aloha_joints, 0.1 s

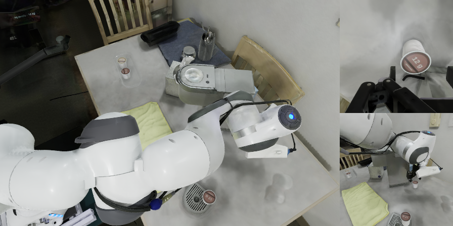R joints -42 63 39 -69 -21 128 -71, 759 -165 71, 16 26 -95, -86 51 0, 74. Camera 291 -336 888, 27 44 -86, 86 -51 0
[-0.729, 1.107, 0.683, -1.201, -0.361, 2.232, -1.235, 0.84]

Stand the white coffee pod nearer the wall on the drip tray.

[-0.726, 1.133, 0.690, -1.144, -0.354, 2.190, -1.269, 0.84]
